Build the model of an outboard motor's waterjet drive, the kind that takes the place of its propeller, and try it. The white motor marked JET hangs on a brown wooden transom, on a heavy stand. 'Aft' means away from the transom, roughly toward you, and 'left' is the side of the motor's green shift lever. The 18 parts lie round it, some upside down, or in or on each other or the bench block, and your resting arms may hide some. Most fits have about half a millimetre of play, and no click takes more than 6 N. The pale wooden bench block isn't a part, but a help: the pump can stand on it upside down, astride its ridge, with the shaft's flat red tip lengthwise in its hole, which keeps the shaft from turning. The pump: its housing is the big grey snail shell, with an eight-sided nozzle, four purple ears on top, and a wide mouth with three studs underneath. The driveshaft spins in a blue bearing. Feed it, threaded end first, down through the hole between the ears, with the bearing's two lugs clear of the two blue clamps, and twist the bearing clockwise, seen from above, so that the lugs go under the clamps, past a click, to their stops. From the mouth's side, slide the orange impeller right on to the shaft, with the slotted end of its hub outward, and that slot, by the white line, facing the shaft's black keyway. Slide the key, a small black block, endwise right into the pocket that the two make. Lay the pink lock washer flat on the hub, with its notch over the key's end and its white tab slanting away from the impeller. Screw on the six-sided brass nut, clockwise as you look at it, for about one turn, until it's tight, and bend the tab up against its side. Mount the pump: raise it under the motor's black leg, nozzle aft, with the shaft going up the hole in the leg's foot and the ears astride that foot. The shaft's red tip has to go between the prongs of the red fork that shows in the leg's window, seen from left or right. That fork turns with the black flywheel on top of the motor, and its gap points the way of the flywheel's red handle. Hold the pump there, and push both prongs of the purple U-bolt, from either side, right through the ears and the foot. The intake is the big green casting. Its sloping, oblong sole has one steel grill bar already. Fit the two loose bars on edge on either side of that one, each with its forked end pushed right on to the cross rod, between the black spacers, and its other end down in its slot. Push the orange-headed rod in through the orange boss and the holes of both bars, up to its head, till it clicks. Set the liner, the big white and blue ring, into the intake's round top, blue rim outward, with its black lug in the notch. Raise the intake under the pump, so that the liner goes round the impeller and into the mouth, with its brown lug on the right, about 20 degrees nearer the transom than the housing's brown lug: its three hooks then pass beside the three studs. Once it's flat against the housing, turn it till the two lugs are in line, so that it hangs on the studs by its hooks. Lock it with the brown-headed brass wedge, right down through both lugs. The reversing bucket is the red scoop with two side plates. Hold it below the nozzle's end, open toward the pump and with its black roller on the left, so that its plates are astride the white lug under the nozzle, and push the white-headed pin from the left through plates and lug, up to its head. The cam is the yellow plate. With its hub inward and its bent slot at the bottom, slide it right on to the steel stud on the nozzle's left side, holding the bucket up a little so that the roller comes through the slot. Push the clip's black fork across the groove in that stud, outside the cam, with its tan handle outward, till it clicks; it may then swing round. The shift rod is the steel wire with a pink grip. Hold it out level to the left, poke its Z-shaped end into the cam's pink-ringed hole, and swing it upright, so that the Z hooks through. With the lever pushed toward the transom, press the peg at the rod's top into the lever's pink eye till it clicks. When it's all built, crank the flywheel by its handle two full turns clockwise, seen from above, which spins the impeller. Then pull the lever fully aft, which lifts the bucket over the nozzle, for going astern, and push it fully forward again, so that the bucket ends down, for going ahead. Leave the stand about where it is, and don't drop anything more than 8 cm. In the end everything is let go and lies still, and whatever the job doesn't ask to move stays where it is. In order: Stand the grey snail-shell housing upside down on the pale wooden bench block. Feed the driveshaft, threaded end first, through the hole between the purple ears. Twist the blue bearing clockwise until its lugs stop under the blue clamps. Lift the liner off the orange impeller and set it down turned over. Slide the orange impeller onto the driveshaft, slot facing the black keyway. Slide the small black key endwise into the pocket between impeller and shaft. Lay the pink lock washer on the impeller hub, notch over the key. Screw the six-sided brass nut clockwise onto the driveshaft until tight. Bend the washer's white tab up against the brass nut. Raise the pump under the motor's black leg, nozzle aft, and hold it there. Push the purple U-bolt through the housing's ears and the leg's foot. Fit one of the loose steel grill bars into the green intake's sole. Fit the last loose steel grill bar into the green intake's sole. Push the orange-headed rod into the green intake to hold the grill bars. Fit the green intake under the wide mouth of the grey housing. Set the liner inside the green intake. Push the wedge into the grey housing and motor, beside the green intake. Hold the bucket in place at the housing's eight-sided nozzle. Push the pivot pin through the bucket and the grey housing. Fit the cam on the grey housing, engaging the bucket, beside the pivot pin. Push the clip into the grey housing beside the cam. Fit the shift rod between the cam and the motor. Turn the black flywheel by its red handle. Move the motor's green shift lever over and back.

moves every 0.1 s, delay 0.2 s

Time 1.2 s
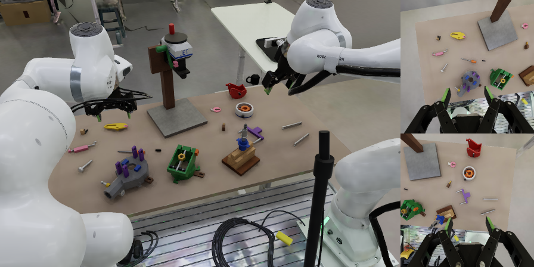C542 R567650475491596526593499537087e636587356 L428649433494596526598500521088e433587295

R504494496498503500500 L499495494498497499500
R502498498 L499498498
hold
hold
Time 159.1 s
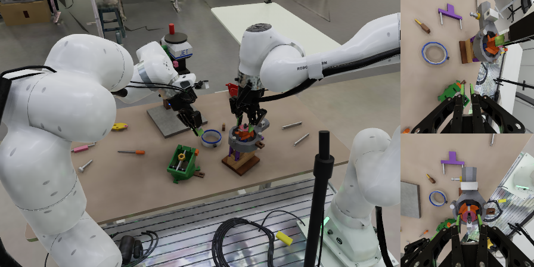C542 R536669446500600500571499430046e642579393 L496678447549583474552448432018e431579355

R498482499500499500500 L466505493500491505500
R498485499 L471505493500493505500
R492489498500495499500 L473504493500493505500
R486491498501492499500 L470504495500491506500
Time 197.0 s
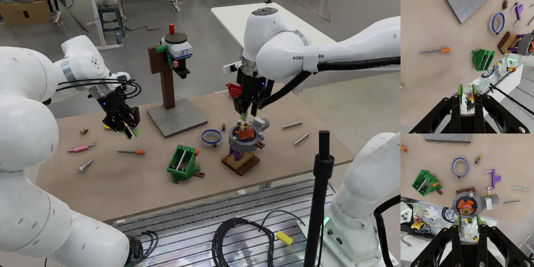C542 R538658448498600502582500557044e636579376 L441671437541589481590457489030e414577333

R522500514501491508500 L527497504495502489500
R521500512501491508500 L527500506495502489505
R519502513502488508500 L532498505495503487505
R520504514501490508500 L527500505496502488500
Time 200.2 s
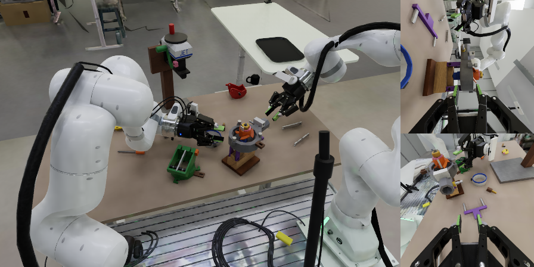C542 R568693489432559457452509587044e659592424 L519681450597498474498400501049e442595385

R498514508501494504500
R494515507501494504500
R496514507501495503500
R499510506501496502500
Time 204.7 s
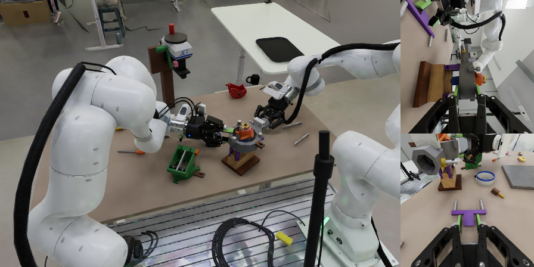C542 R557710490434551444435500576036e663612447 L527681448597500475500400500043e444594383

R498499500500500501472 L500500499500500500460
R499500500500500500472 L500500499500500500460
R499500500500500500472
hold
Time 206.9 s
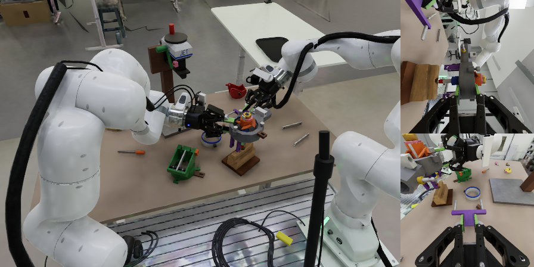C542 R543691497432551447439500579028e658607447 L527667447597501475501400500041e440588375

R478478510500502500490 L476485501
R478478511 L472488500
R478478510500502500490 L468491499
R477476511500502500490 L462492499
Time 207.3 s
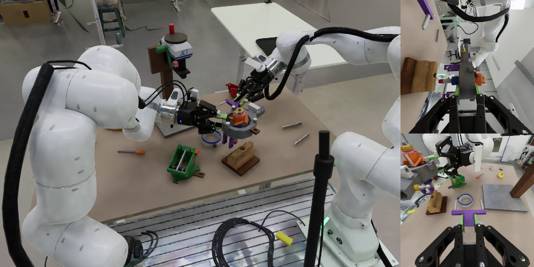C542 R534681501430551449441500581028e654607449 L519663447597501475501400500041e437586373

R478476510500502500490 L462491499
R478477511500502500490 L465491500
R478477510500502500490 L465492500
R487486506 L478493501
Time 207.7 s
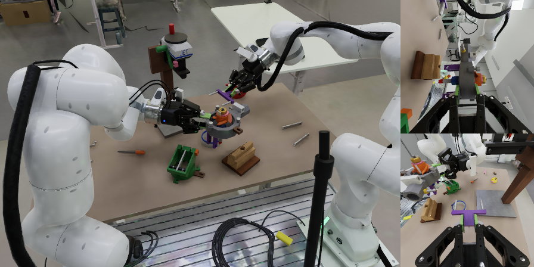C542 R524672505429551452444499583028e649607451 L504662446597501475501400500041e432585371

R487486506500501500490e493502505 L477492501
R484483509499502500490e492504506 L474493501
R476476512 L461492502
R485486506 L474492502
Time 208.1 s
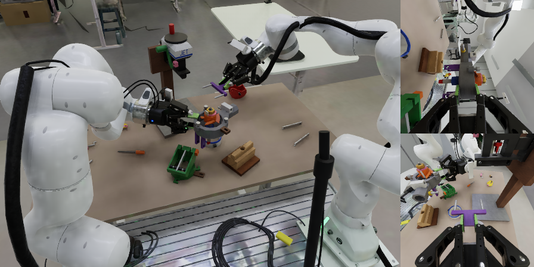C542 R518665509427550453446499584028e645607452 L494662446597501475501400500041e429584371

R487487506500501499490 L479493502
R486484509 L475495503
R477476511500502500490 L460494504
R484486506 L473493503
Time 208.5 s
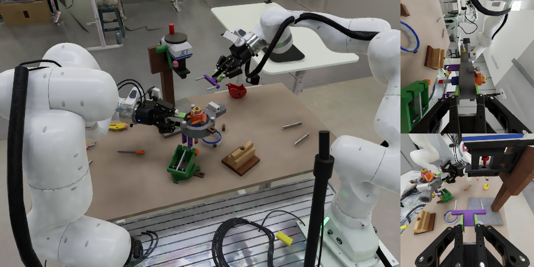C542 R510658512426550455448500585028e640608455 L483661446597501475501400500041e426585371

R488488508 L479494504501501500490
R486482510500501500490 L476496505501501502490
R479478509 L466495506501500503490
R482485506501501499490 L469493505501500507490
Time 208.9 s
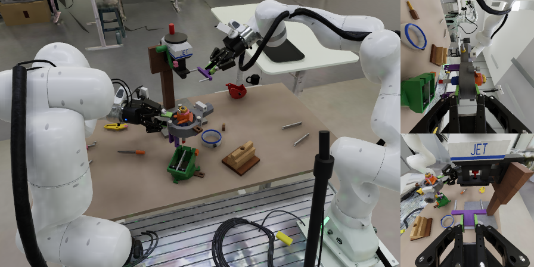C542 R503651515425550456450500586028e634608457 L472661446597502475502400500041e424585373

R490489507 L478495505501501513490
R497493505 L482496506502501517490
R498497501 L483495504502500518490
L487497504502500518490
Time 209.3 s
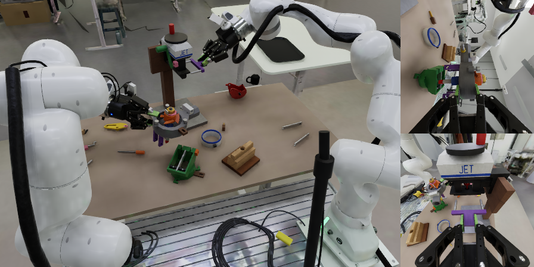C542 R496644518425551458451499587028e628609458 L460661448595517475517401498041e422584370

L489496504502500518490
L488496505502500518490
L487497506502499519490
L488497506501497518490
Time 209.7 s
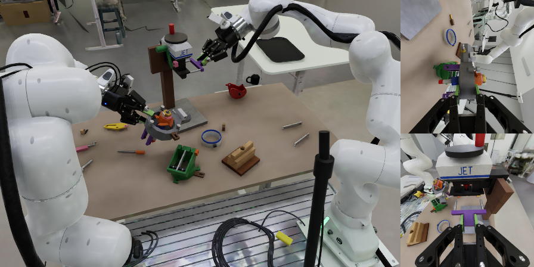C542 R496644518425551458451500587028e628610458 L454662449587543475543410496041e421581362

L489496506501494517490
L490497506501490514490
L491497505501487512490
L492497505500485510490
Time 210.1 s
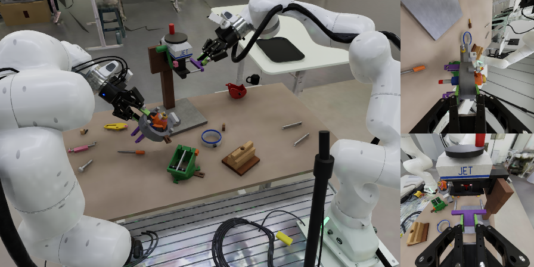C542 R496644518425551458451500587028e627610458 L448663451574564480565424498041e420578354

L491497507500483510490
L492497508499483509490
L491497507499483509490
L492497507498483509490
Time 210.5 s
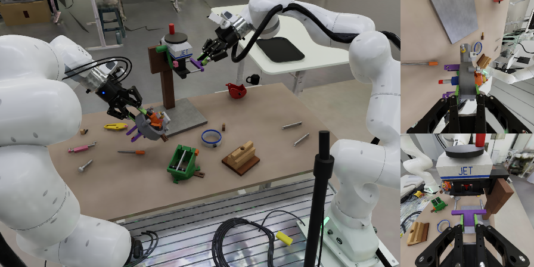C542 R496644518425551458451499587028e627610458 L445663453566575495575435515041e419577343

L492496508498483510490
L493496507497484509490
L493497509497484508490
L496496507499490505490
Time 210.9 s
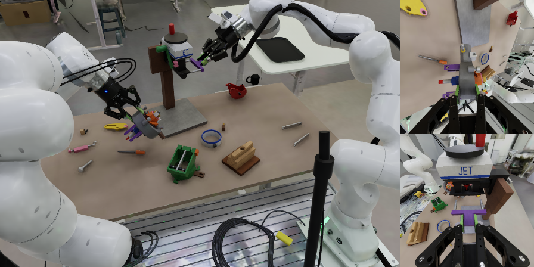C542 R496644518425551458451499587028e627610458 L441664455555583506577447536041e418576336

L496496506498490505490
L494495507496486506490
L495495507498490506490
L497495507498490505490
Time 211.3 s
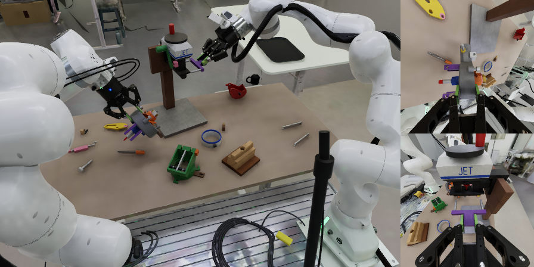C542 R496644518425551458451499587028e627610458 L439665457546588510573456552041e419576334

L495496508496485505490
L495496508498489505490
L499494505500497502490
L499494504
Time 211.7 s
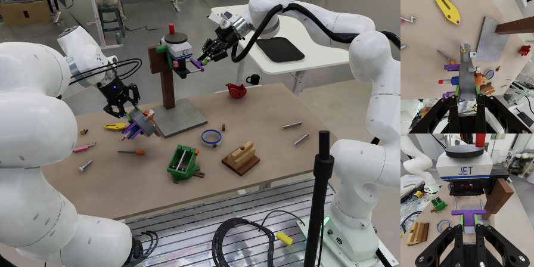C542 R496644518425551458451499587028e627610458 L438665458537592512566465566041e421576334

L498494504
L499494504
L499494504
L499497503
hold
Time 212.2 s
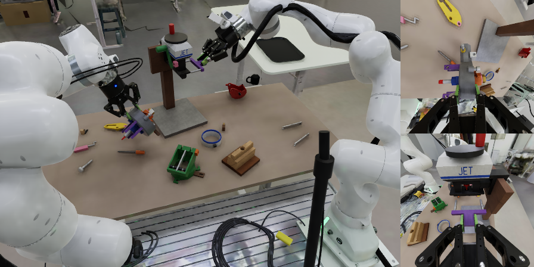C542 R496644518425551458451499587028e627610458 L438664459536592513566465567041e421576334

L498500504497493503490
L497499507494486505490
L497500508493483507490
L497500508493483506490
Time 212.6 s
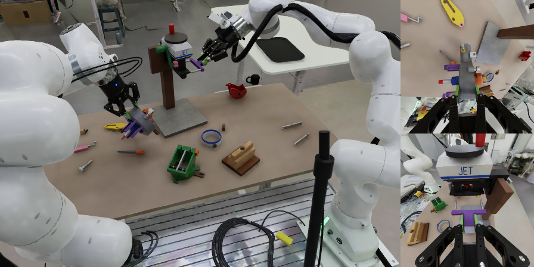C542 R496644518425551458451499587028e627610458 L437665460533594512561469572041e421576335

L496501507492484506490
L497500508491484505490
L498500510491484504490
L498500510492484504490
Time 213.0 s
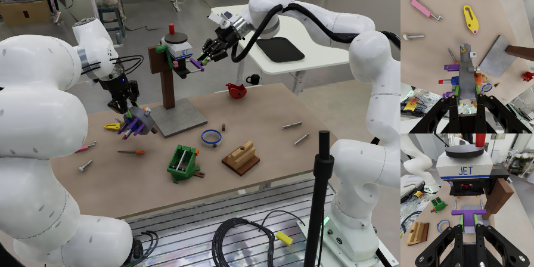C542 R496644518425551458451499587028e627610458 L436665462523597508543483588041e423576340

L498500508491484504490
L499500508491484503490
L501500509491484502490
L500500509491483502490
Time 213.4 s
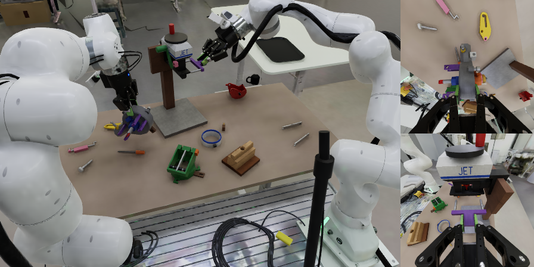C542 R496644518425551458451499587028e627610458 L435666465517598499521497598041e425577348

L501500508490484501490
L501500509491484500490
L502500510491484499490
L503500509491484499490
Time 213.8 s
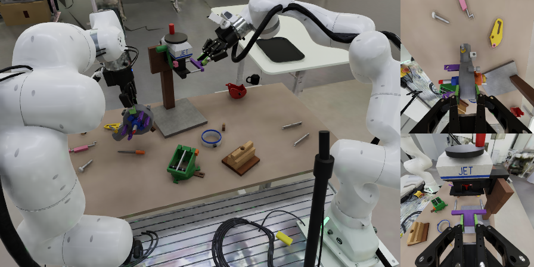C542 R496644518425551458451499587028e627610458 L435667468517598490497511599041e425579358

L504500509490484498490
L504500510490483497490
L505501510491483496490
L505500511491484496490
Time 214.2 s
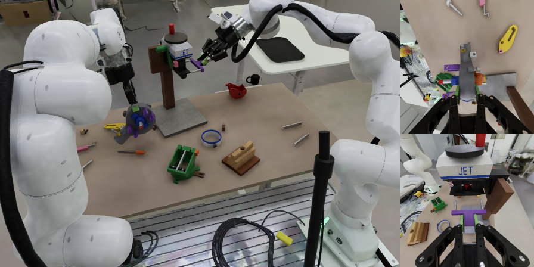C542 R496644518425551458451499587028e627610458 L437668472523596481473525593041e425583367

L506500510491484496490
L506500510491484496490
L507501511492484495490
L508500510492483494490
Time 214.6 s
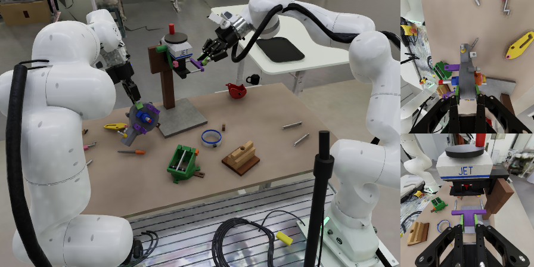C542 R496644518425551458451499587028e627610458 L438669476533591476454538580041e424587376

L507501510493483493490
L507501510493484493490
L509500510493484493490
L510500511494483492490
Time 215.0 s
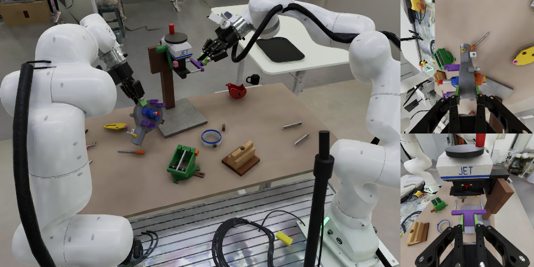C542 R496644518425551458451499587028e627610458 L441670480546585476440550562041e423590381

L510501511495483492490
L510502511495483492490
L511502512495483491490
L512502513496483490490
